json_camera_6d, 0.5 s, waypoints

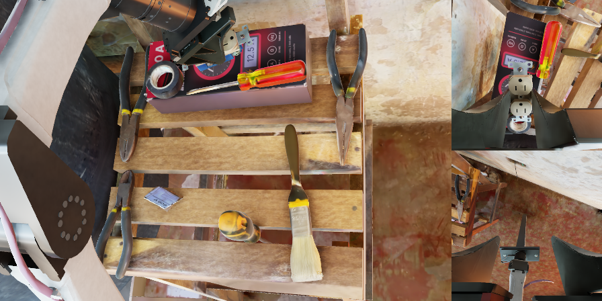R 374 -252 366, 14 -14 98, 93 -33 -18, 87. L -12 -145 671, 72 12 68, 21 90 -38, 33. Camera 685, -29 -29 -91
{"right": {"position": [0.374, -0.252, 0.366], "rotation": [-0.348, -0.934, -0.079, 0.927, -0.329, -0.182], "gripper": 0.087}, "left": {"position": [-0.012, -0.145, 0.671], "rotation": [0.660, -0.414, -0.627, 0.208, 0.902, -0.377], "gripper": 0.033}}

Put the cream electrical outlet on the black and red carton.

{"right": {"position": [0.374, -0.252, 0.366], "rotation": [-0.348, -0.934, -0.080, 0.926, -0.330, -0.182], "gripper": 0.087}, "left": {"position": [-0.010, -0.141, 0.687], "rotation": [0.662, -0.414, -0.625, 0.208, 0.903, -0.377], "gripper": 0.000}}
